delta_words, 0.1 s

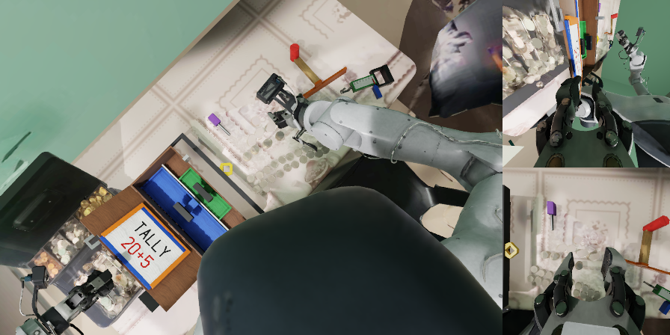R 71 924 314, -49 77 41, 63 -1 78, 52. L -338 843 -124, 59 51 63, 36 -86 36, 18. Camera 1054, 0 99 16, 100 0 0

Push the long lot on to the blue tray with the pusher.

R right 9 down 4 away 10 cw 1 open 1 L right 0 close 1
